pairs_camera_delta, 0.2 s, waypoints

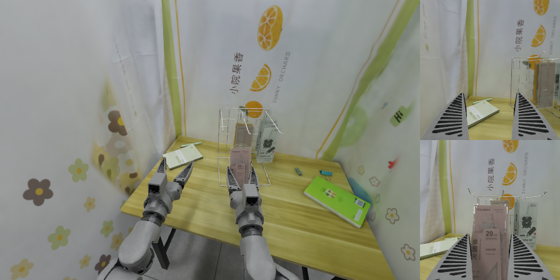R 121 120 676, 2 -58 82, 100 0 -2, 84. L -129 89 687, 15 -57 80, 99 9 -12, 105. Base. Camera 673, 0 -82 -58

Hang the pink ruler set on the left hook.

R: position x=-14 y=-12 z=+0 rotation rx=+4.8 ry=+0.6 rz=+0.0 grip=-6 | L: position x=+0 y=+0 z=+0 rotation rx=-0.1 ry=-0.1 rz=+0.1 grip=+1 | base forward=+1 left=-1 turn_left=-0.1
